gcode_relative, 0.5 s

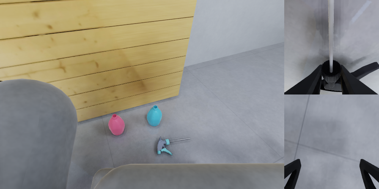R 260 -682 68, 18 -22 -96, -78 -62 0, 89. L 135 484 44, 11 15 -98, -82 57 -1, 27. Base. Camera 64 62 732, 70 -1 -71, -1 -100 0

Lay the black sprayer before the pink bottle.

T2 G91 G1 X4.6 Y13.5 Z27.6 A1.6 B-0.8 C0.3 S20.2
